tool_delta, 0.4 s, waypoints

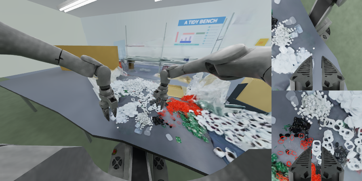R 236 519 582, 0 100 0, -53 0 85, 45. L -171 450 394, 0 100 0, -73 0 -68, 42. Base. Camera 561, 0 50 87, 100 -1 0

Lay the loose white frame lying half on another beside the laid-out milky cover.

R501500526500500503501 L500500500500500500501 B500500500
